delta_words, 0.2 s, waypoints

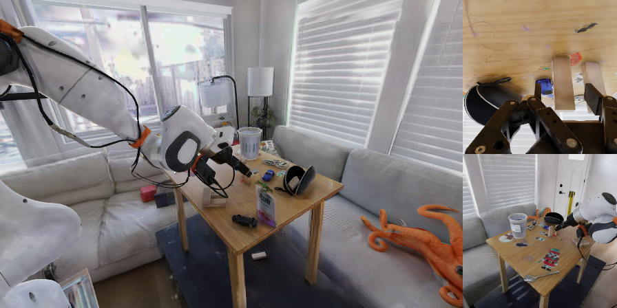R 40 344 655, 61 72 34, -50 0 87, 58. Camera 402, -1 39 92, 100 2 0

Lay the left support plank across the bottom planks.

R up 2 away 2 tipaway 1 tipright 1 close 1
